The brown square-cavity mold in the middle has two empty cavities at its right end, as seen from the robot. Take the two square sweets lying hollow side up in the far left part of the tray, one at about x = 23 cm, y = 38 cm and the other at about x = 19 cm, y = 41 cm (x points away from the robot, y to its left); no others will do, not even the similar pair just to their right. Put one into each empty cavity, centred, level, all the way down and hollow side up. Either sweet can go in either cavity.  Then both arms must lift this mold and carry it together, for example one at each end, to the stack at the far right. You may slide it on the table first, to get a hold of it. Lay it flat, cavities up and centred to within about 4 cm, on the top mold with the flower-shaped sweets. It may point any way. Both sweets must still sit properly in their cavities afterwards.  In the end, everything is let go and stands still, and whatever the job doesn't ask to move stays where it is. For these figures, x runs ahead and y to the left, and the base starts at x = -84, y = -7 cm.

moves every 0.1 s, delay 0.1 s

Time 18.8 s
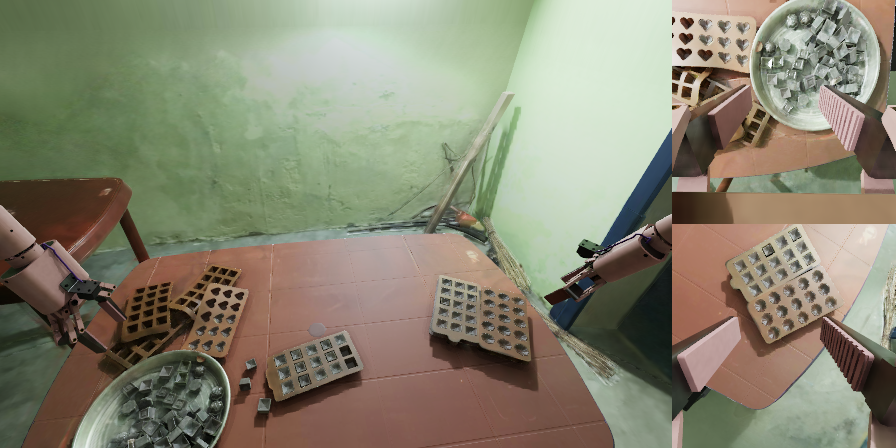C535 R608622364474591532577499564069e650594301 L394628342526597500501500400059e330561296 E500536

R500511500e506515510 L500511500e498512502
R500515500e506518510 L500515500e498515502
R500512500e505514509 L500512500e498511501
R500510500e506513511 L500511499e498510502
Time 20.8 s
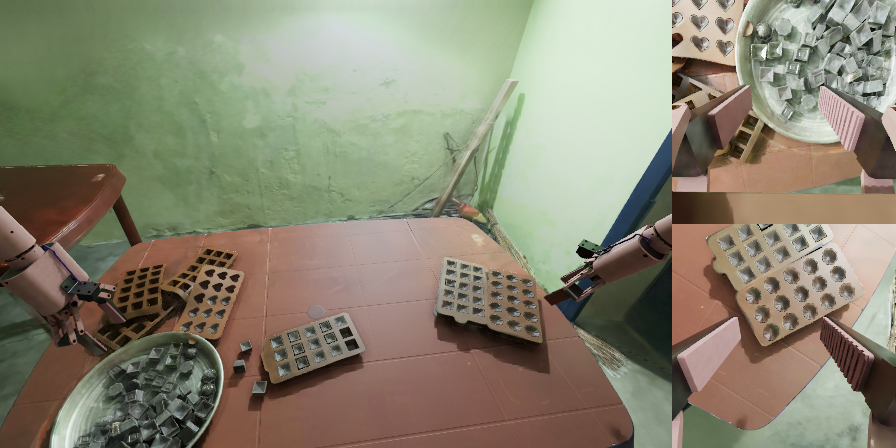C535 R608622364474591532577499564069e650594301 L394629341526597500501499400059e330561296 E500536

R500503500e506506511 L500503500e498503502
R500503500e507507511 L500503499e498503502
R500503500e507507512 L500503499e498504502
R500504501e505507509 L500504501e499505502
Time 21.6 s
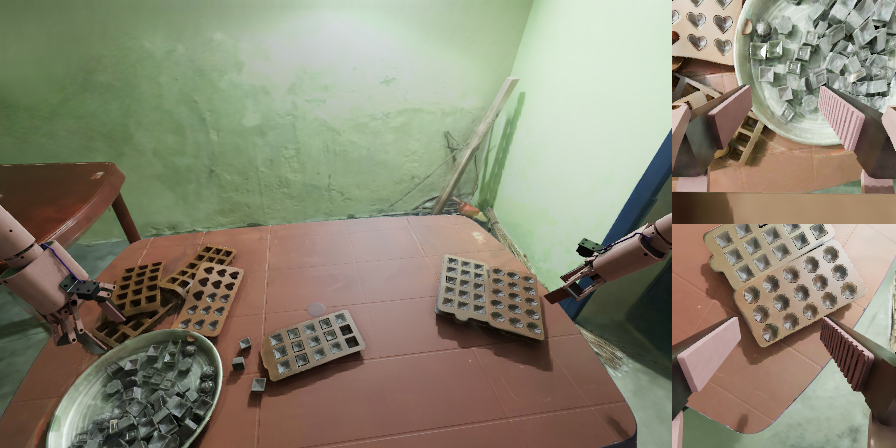C535 R608622364474591532577499564069e650593301 L394628341526597500501500400059e330561296 E500536

R500503499e506506510 L500503500e498503502
R500503500e506506510 L500503500e498504502
R500503500e506506511 L500503500e498503502
R500502500e507506511 L501502500e498502502
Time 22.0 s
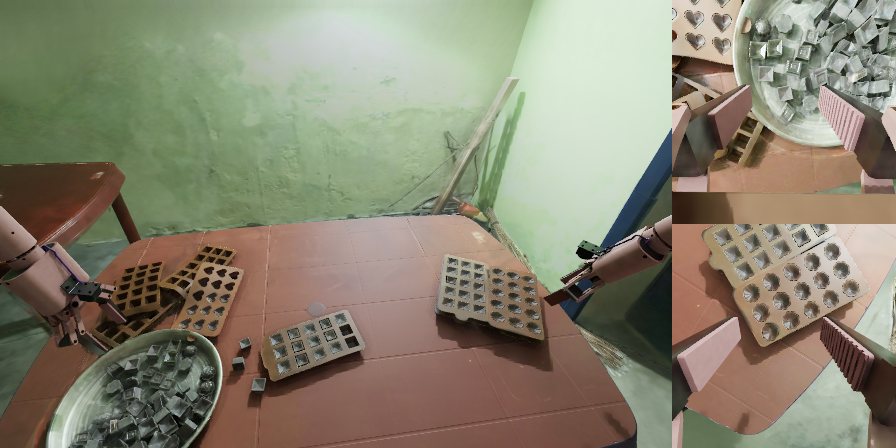C535 R608623364474591531577499564069e650594301 L394629342526597500501500400059e330562296 E500536

Re507505512 L500501500e498502502
R500502501e505505509 L499502500e498503501
Re504503507 Le499501501
Re504503507 Le499501501
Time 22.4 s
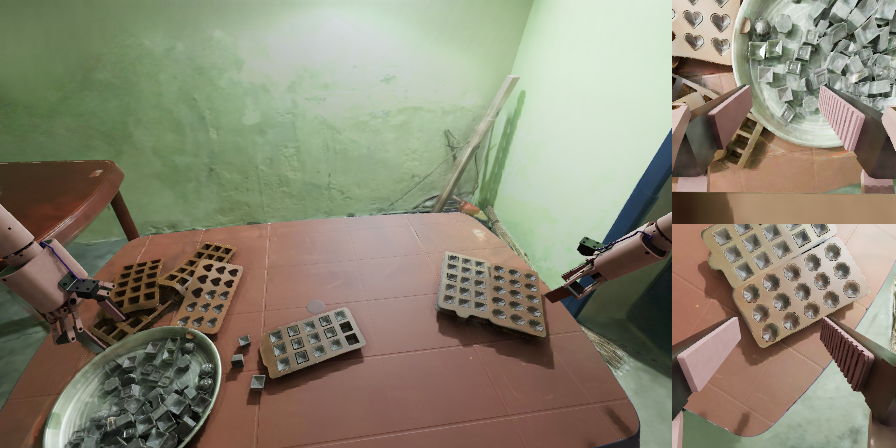C535 R608621364474591532577499564069e650593301 L394627341526597500501500400059e330560296 E500536

Re505502508
Re505502508
Re504502507
Re504503507
L503503503500501500476
L506505506500501500476
L510508509500502500484
L513511512500503500500
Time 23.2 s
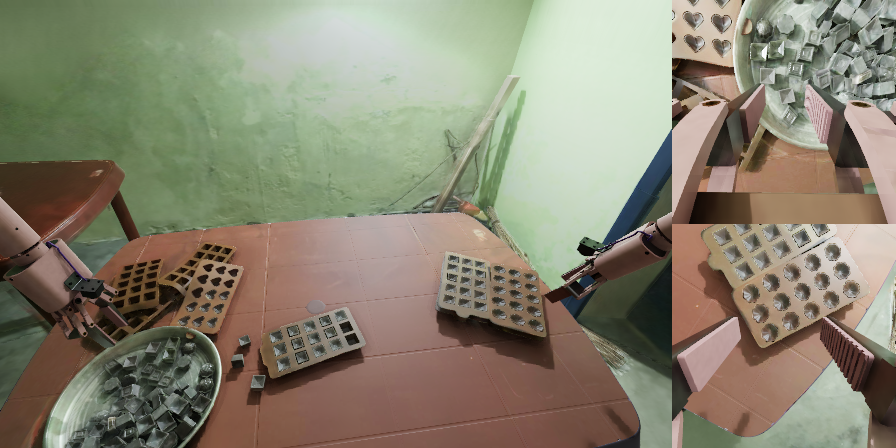C535 R608621364474591532577499564069e650593301 L395628343526597499500499400036e332562298 E500536

L515514513501503500500
L515517512501503500500
L511518508
L507516505
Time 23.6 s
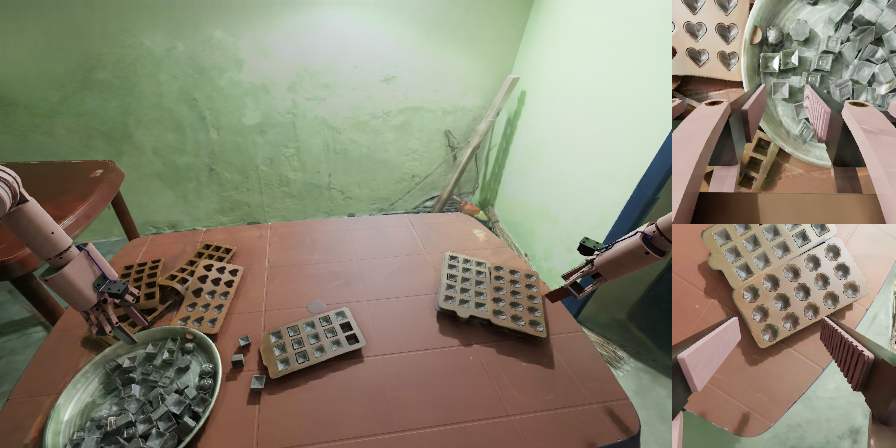C535 R608621364474591532577499564069e650593301 L400635348525597499496500400035e336567303 E500536

L503512503
L501509501
L500505500
hold
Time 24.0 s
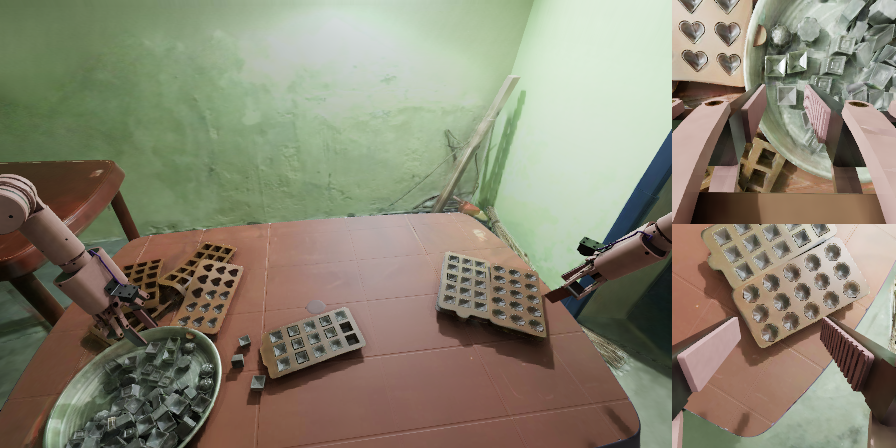C535 R608621364474591532577499564069e650593301 L402639350525597499496501400035e338569304 E500536

hold
hold
L500504499
L500508499
L500512499
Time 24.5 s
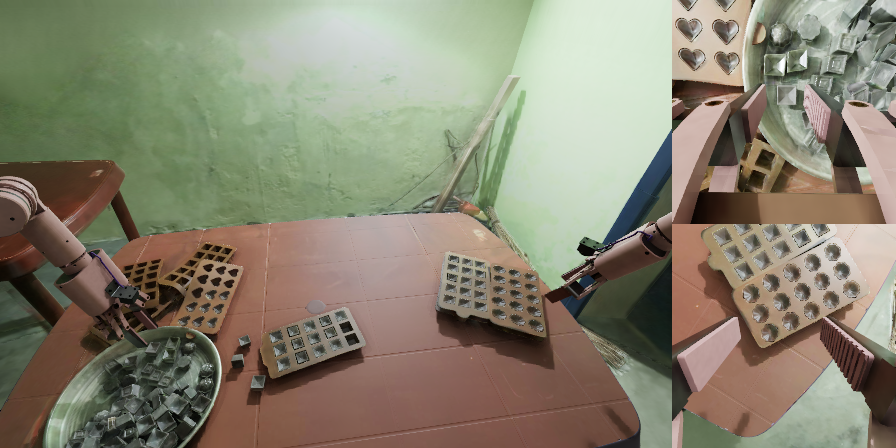C535 R608621364474591532577499564069e650593301 L402640350525597499496500400035e338570304 E500536

L500514499
L499515499499500499500
L500516499
L500513499
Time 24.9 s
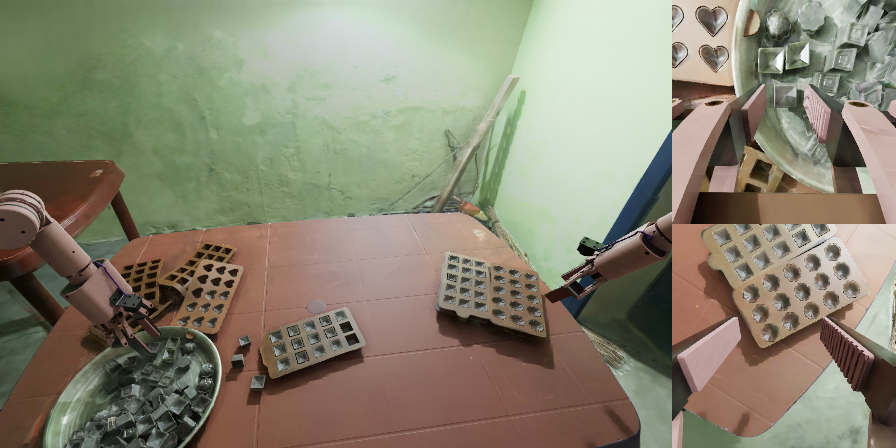C535 R608621364474591532577499564069e650593301 L402646349526597499495500400035e338573303 E500536

L500511499
L500508499
L500505499
L500503500
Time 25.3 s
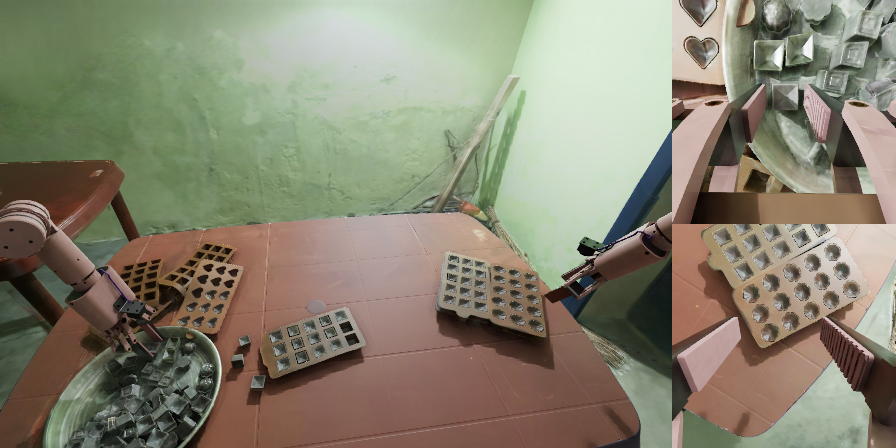C535 R608621364474591532577499564069e650593301 L402649349526596499496500400035e338575302 E500536

hold
hold
hold
L500500500500500500479
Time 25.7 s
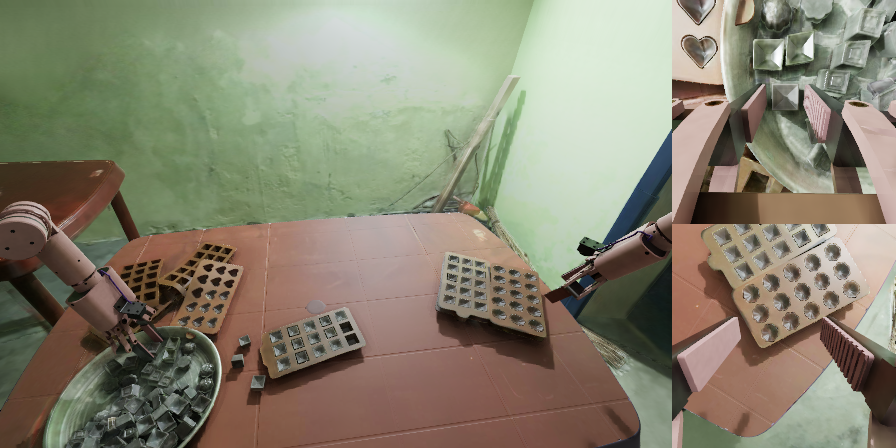C535 R608621364474591532577499564069e650593301 L402650349526596499496500400035e338575302 E500536

L500500500500500500479
L500501500500500500487
L500501500500500500492
L500500500500500500491
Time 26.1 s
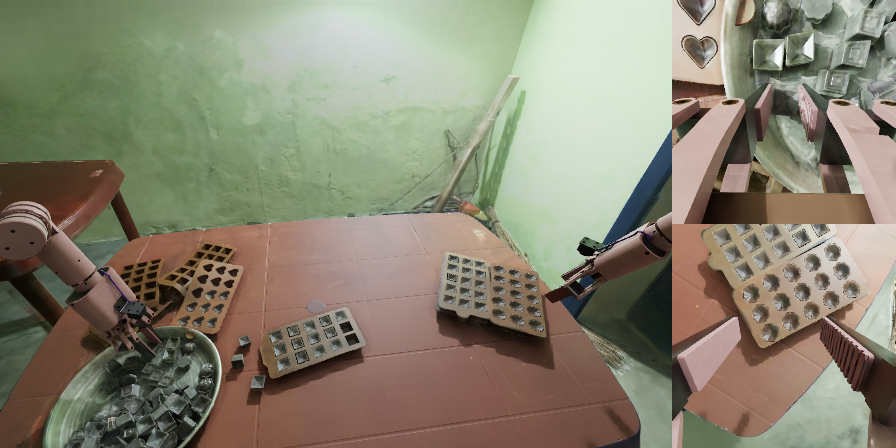C535 R608621364474591532577499564069e650593301 L402650349526596499496500400023e338575302 E500536

L500500500500500500491
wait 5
L500495500
L500490500
L500482501
L500476501
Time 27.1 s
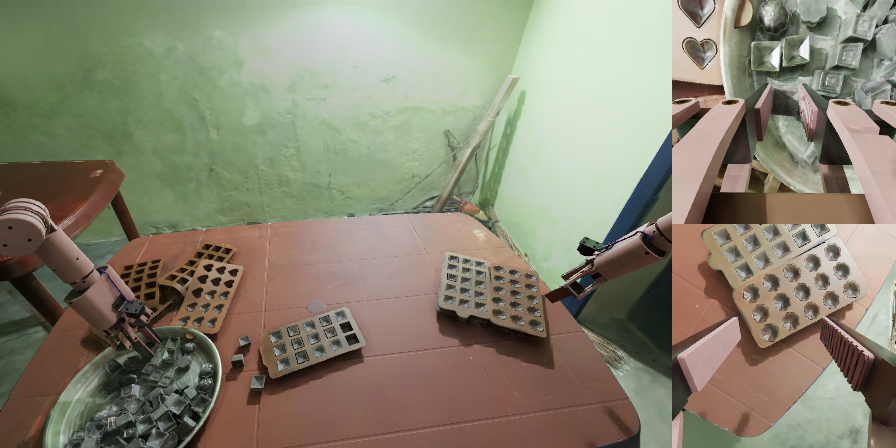C535 R608621364474591532577499564069e650593301 L402647348526596498495499400023e338574303 E500536

L507471502
L514467503
L530476505501497500490
L545486507501493500490
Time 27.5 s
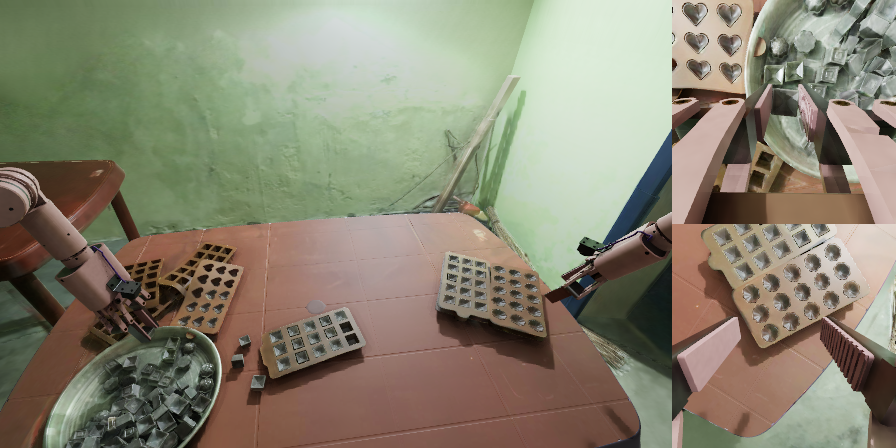C535 R608621364474591532577499564069e650593301 L406635350526597498498499400023e341569307 E500536

L554493506500493500490
L558497506500493500490
L559498506500494500490
L559498506501494500490
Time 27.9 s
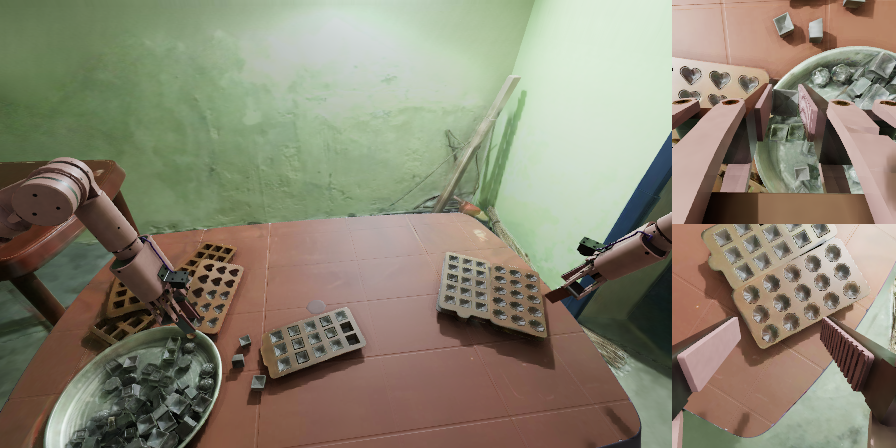C535 R608621364474591532577499564069e650593301 L429632352525597501509499400023e357572318 E500536

L560498505501494499490e553510519
L559499505500494499490e554508515
L560499506500493500490
L560498506500493500490
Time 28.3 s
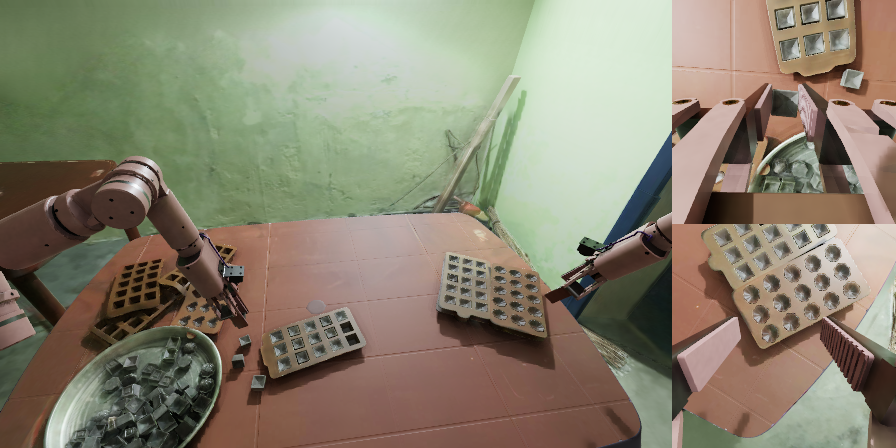C535 R608621364474591532577499564069e650593301 L453632355525597505521499402023e379574326 E500536

L559498504500494500490
L558498505500494500490
L554500505500493500490
L550503504500491500490e553501491
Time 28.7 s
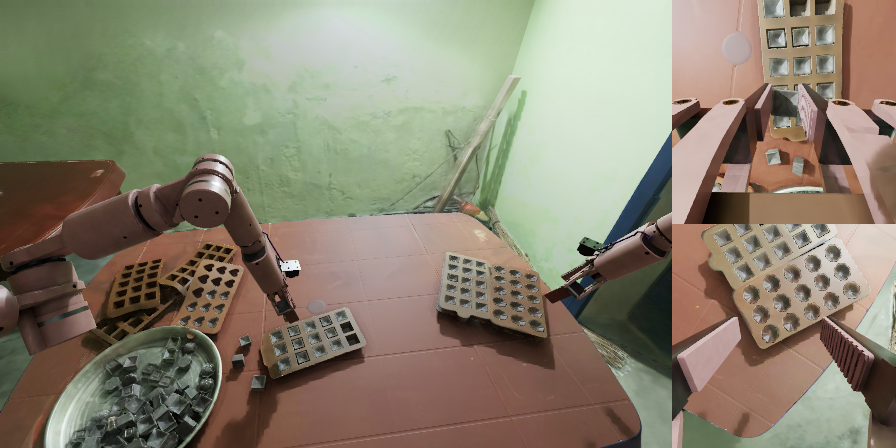C535 R608621364474591532577499564069e650593301 L478632358524597507532499405023e402572328 E500536

L541508503501495500490e545505488
L535513500
L524515500
L518515500
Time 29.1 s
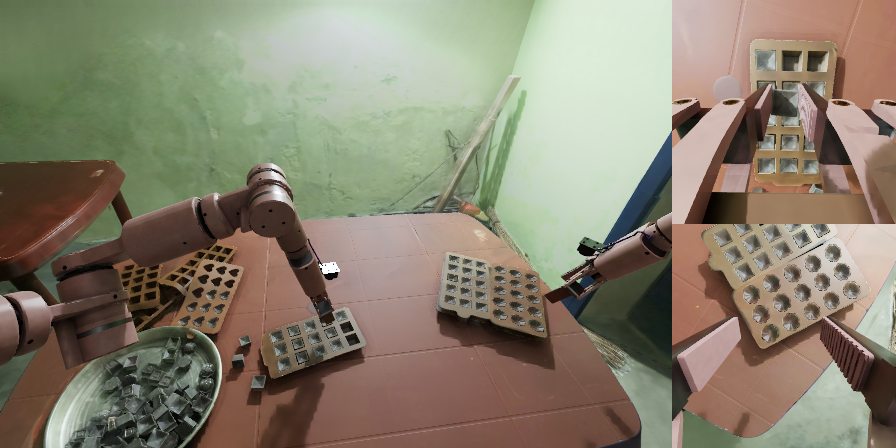C535 R608621364474591532577499564069e650593301 L494636360523597509538500407023e419572325 E500536

L511512501
L506509500e510507494
L503504500e506507495
L502501499
